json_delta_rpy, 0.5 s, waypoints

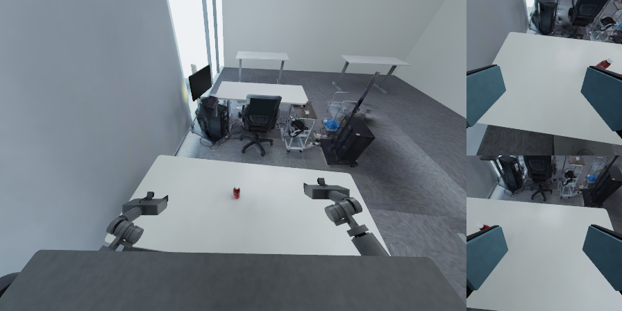R 532 -410 439, 73 -3 -69, -2 -100 3, 82. L 476 387 389, 74 -2 -67, 0 -100 3, 82. Base. Camera 68 0 1122, 70 1 -71, 2 -100 1

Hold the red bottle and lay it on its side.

{"right": {"position": {"x": -0.2, "y": -0.3, "z": -0.2}}, "left": {"rotation": {"roll": -0.1, "pitch": -0.1, "yaw": 0.0}}, "base": {"forward": 24.1, "left": 5.1, "turn_left": 0.6}}
